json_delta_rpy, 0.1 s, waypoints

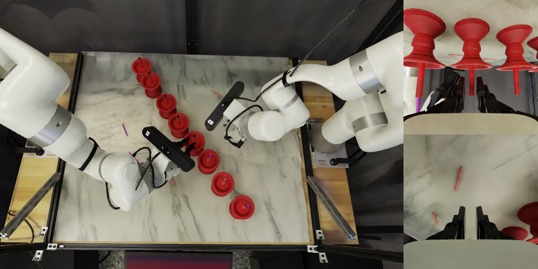R 16 -152 84, 37 24 -90, -78 60 -16, 14. L -68 -9 112, 67 -57 -47, 65 76 0, 18. Camera -341 -27 947, 35 -3 -94, 1 -100 3

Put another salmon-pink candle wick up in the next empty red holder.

{"right": {"position": {"x": 38.3, "y": -4.9, "z": -21.2}, "rotation": {"roll": -11.4, "pitch": 18.4, "yaw": -17.6}, "grip": 0.15}, "left": {"position": {"x": 5.1, "y": -2.0, "z": -3.2}, "rotation": {"roll": 0.0, "pitch": -0.1, "yaw": 0.0}, "grip": 0.22}}
